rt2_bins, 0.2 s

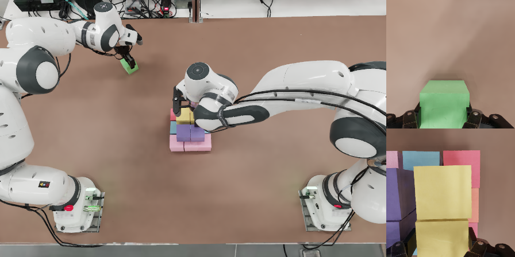R 323 6 99, 0 0 -100, 100 1 0, 69. L 655 361 40, 0 0 -100, -78 -62 0, 55. Camera -93 18 1039, 35 1 -94, -1 -100 -1

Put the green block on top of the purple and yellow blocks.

0 127 125 138 128 128 128 53 120 124 136 128 128 126 213
